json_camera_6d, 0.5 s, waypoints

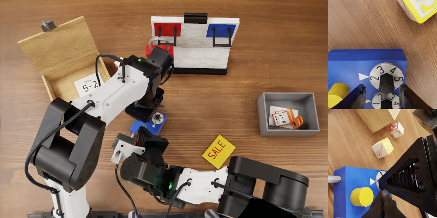R -58 58 862, -26 -66 70, 38 -74 -55, 0. L -49 9 904, 0 34 94, 48 -82 30, 31. Camera 910, -1 -33 -94
{"right": {"position": [-0.058, 0.058, 0.862], "rotation": [-0.886, -0.127, -0.447, 0.385, -0.739, -0.553], "gripper": 0.000}, "left": {"position": [-0.049, 0.009, 0.904], "rotation": [-0.876, -0.452, 0.168, 0.482, -0.823, 0.299], "gripper": 0.031}}

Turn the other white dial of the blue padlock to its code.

{"right": {"position": [-0.058, 0.058, 0.862], "rotation": [-0.886, -0.127, -0.447, 0.385, -0.739, -0.553], "gripper": 0.000}, "left": {"position": [-0.042, -0.007, 0.873], "rotation": [-0.872, -0.458, 0.171, 0.489, -0.831, 0.266], "gripper": 0.036}}
